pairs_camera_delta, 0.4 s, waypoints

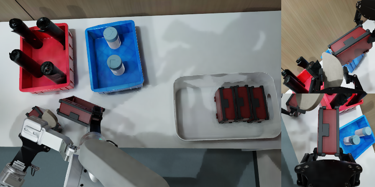R -127 71 666, -18 -28 94, 30 -93 -22, 46. L -262 87 696, 50 -84 20, 81 54 25, 45. Camera 861, -9 -25 -96

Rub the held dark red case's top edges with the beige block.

R: position x=+0 y=+0 z=+0 grip=-46 | L: position x=+7 y=-4 z=+4 rotation rx=+0.1 ry=+0.0 rz=+0.3 grip=-4
